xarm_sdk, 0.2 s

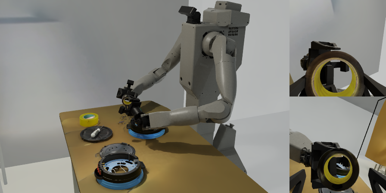R 547 3 240, 17 95 27, 92 -25 31, 89. L 564 56 230, 17 -93 34, -24 30 93, 66. Camera 1059 1696 882, -33 -88 -34, -94 35 0
right.set_servo_cartesian([546.6, 3.5, 239.9, 48.7, -66.0, -151.2])
right.set_gripper_position(837)
left.set_servo_cartesian([563.9, 56.2, 230.4, 70.0, -9.7, 13.7])
left.set_gripper_position(621)

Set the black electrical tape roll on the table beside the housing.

right.set_servo_cartesian([549.2, 5.2, 243.9, 48.9, -65.8, -151.7])
right.set_gripper_position(849)
left.set_servo_cartesian([563.8, 56.0, 230.1, 70.0, -9.7, 13.7])
left.set_gripper_position(231)
